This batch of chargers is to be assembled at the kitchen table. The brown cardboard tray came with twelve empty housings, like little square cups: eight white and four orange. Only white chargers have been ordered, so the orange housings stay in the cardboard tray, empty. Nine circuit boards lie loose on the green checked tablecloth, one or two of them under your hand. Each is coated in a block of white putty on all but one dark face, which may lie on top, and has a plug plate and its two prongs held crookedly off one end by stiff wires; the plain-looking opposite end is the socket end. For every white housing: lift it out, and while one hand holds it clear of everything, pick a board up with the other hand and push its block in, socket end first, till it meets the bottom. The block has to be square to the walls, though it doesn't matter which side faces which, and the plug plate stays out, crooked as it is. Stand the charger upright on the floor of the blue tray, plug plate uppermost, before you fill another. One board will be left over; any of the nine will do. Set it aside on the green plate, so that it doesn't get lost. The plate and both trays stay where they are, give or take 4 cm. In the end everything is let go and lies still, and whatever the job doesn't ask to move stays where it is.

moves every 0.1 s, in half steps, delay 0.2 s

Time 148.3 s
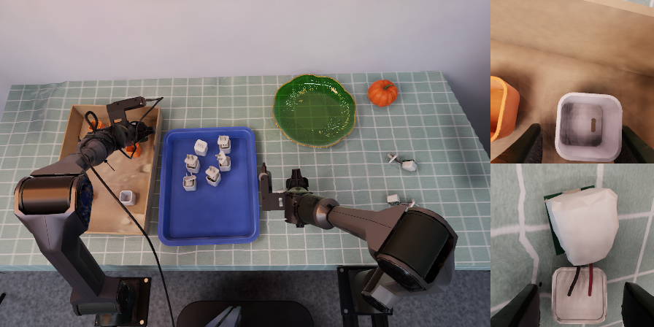C568 R535720315516592537493464593043 L419721362497587550598493517041

R504502498
hold
L502500500500502502460
L502500500500502502460
L502500500498500500469
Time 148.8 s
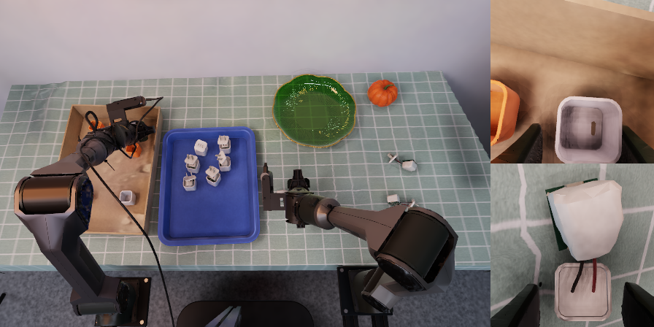C568 R536721315516592536494464593043 L419721362497586550598493517032

L502500500500500500469
L500500498500500500469
hold
hold
hold
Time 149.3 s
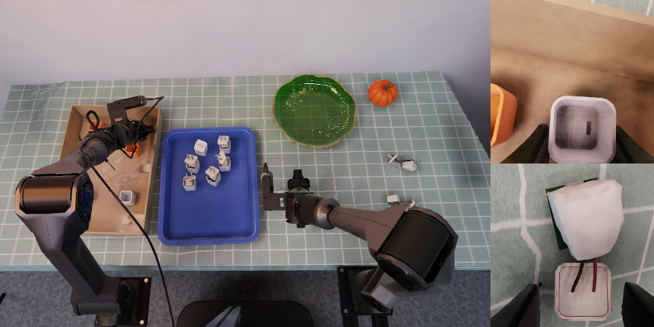C568 R536721315517592536494464593043 L420721363497586551598493517032

hold
R502500500 L500478498
R504500502 L500454498
R502500502500500500460 L511418487498502496490
R500500502500500500460 L519388481498504494490
R500500500500498500471 L540386458493508488490
R498500498500498500471 L557396439489510483490
R498500498500500500471 L585418410481516477490
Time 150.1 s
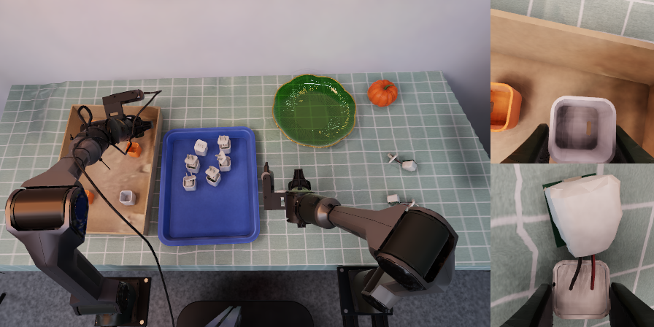C568 R537721315517592536494464593029 L422707360500587549599492515032

L604434393477522473490
R498480500500498500490 L615456378476528469490
R498458500502496502490 L617474368472530466490
R476436507507474512490 L617488366470532464490
R457424516515456521490 L617492368470534462490
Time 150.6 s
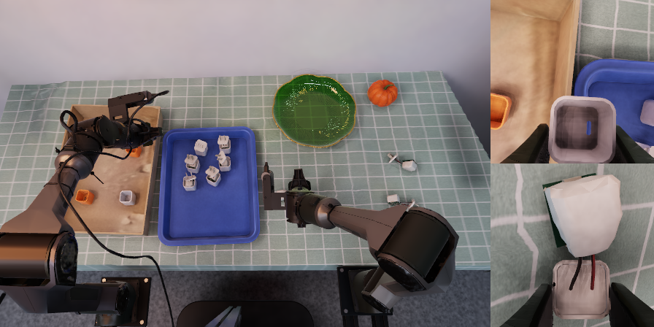C568 R536718315514592537491464593029 L443693338525591534596473501032

R437424525523434525490 L617498368470536462490
R423428526528422530490 L617502368468538460490
R414432528537414528490 L615504370466538460490
R410434529543410524490 L613506372464540462490
R406434527547410520490 L602506383466536466490
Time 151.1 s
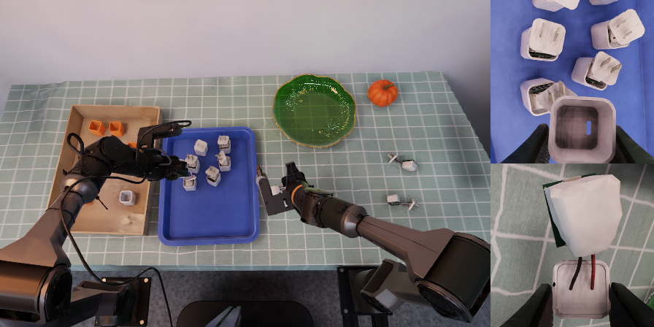C568 R525706318482586548462449577029 L464694316550586509587452488032

R405434525551412519490 L590508395468532470490
R403434523555414519490 L566510419471524476490
R403438521557416519490 L549508436475518483490
R401440519561420521490 L528502459483510489490
R399436517563422525490 L515500475488506491490
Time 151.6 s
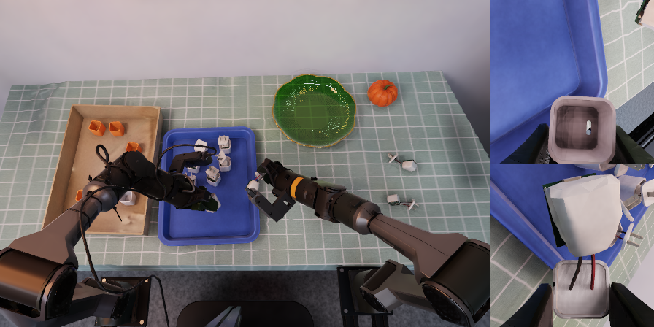C568 R505695323437562547437424517029 L481696298563576483573434482032

R399434511565428527490 L509498482492504494490
R404434507565432529490 L507498484492504496490
R418444492553448527490 L505498484492502498490
R433452480541460524490 L505498484492502498490
R452464469525478517490 L503498488494502498490
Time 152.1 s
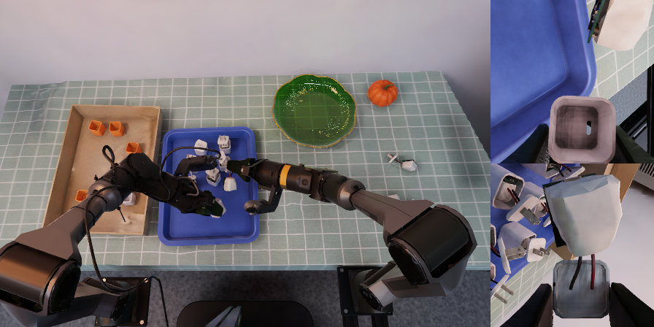C568 R487687323411534529456420460029 L482696296564574481572433482032

R464472464513490511490 L502498492
R477478477506498508490 L500500496
R491482489504500506490
R496482500
R498480504504502504490
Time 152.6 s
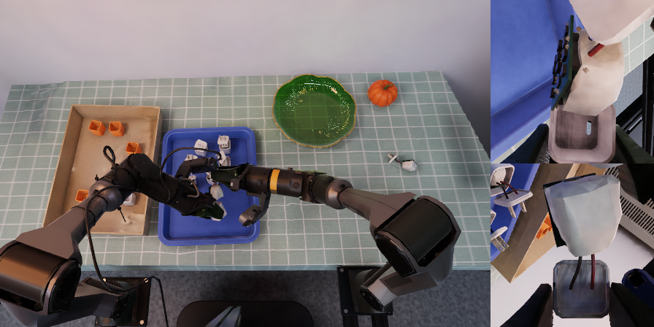C568 R481686318407529524463421451029 L482696295565573479571432483032

R498480504
R498480504
R498486504
R498492502
R498494502
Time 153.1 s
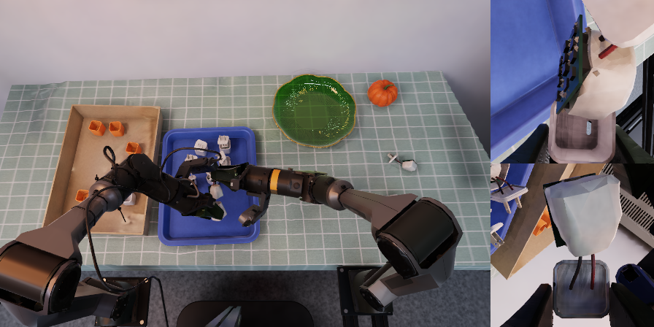C568 R482684318407527525464421451029 L482696295565573479571432483032

R498496502
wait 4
R493494490502502504490
R485492477502504508490
R485492475501504510490
R491498478500504508490
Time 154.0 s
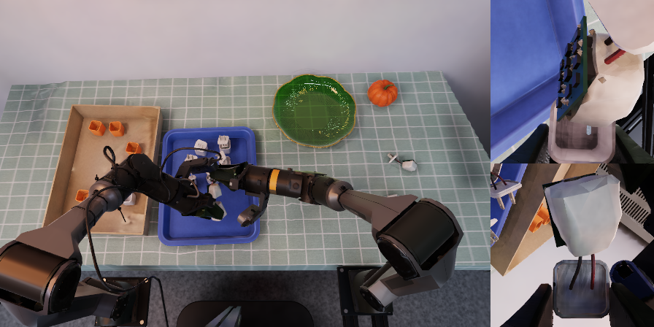C568 R479682316407524526465421450029 L482696295565573479571432483032

R499502484
R507506488
R511510489
R511512487
R511512489
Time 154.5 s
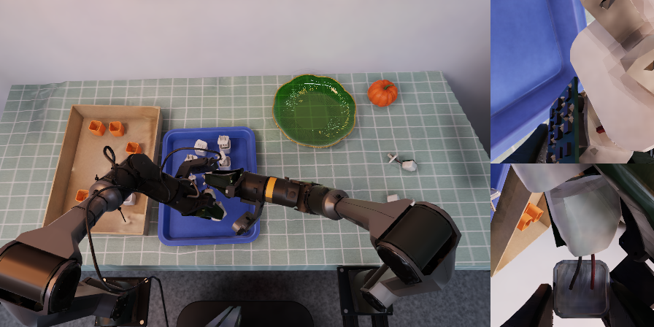C568 R479682314406522528467420450029 L482696295565573479571432483032

R511510489
R509508490
R506506492
R504504494
R504504496
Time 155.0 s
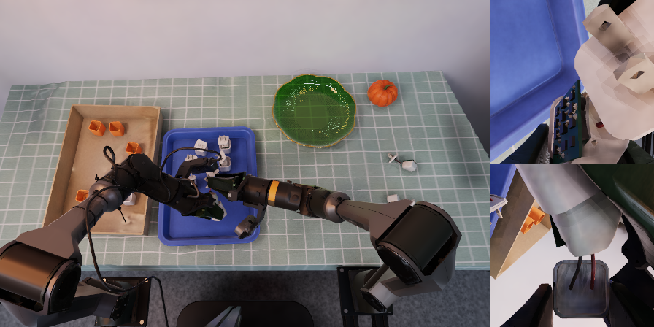C568 R480684313406522528467420450029 L482696295565573479571432483032

R504504496
R504502496
hold
hold
hold
hold
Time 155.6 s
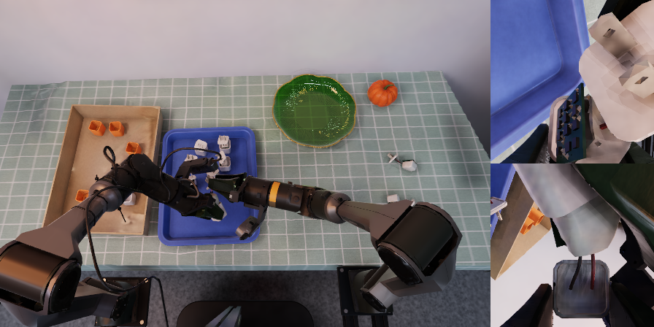C568 R481684312406521528467420450029 L482696295565573478571432483032

R504502502500498496490
R508504502500498492490
R508504500501494490490
R506508498501492488490
R500510498503488484490
R496512498503486480490 L498502504
R492514498503484478490 L498502504
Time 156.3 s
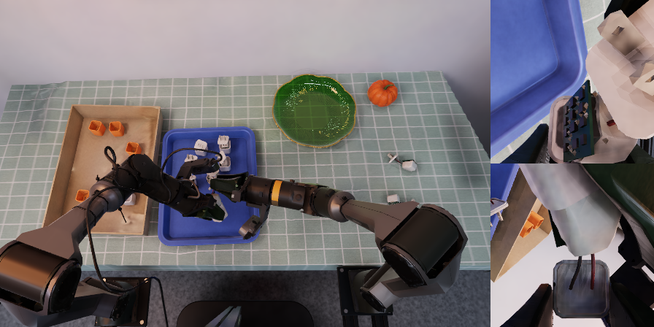C568 R481683311406525522467421448029 L483695294565572478570431483032

R492516496501484478490 L498502504
R490518493503482478490 L498502504
R488520493503482478490 L498502504
R486522491501480476490 L498502504
R487524489501480476490 L498502504
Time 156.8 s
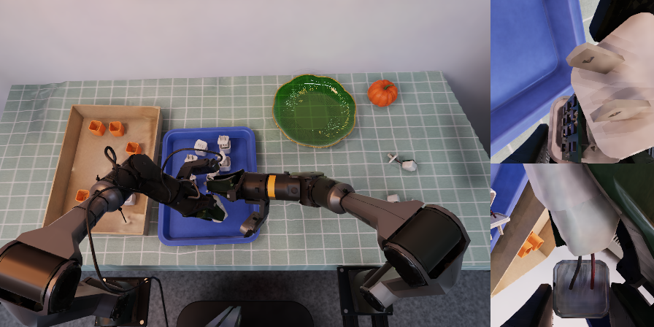C568 R479683310407534513465426442029 L483695294565572477570431482032

R490522491501486480490 L500500504
R496520496501492488490
R498516500498498492490
R498514502
R498512502
